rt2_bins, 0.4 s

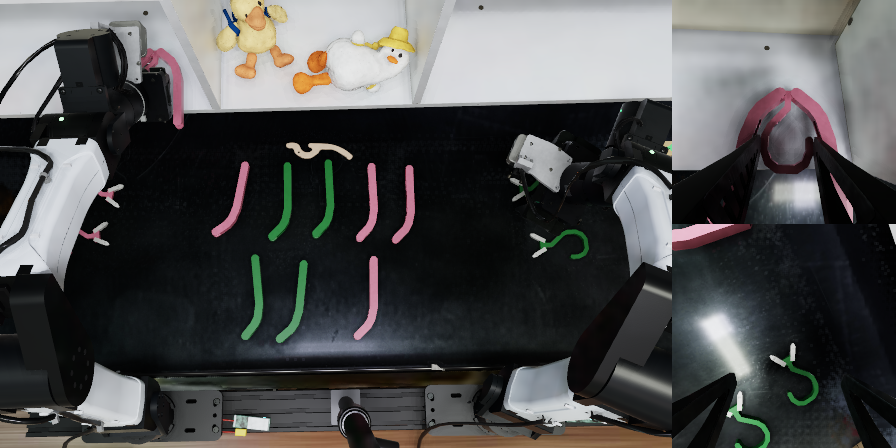R 329 -330 75, 31 23 -92, 87 -45 18, 91. L 474 246 139, 68 -6 -73, -2 -100 6, 46. Camera 67 -9 891, 24 -2 -97, -2 -100 1

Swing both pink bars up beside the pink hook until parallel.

0 131 113 123 104 152 168 1 144 127 123 127 128 127 255
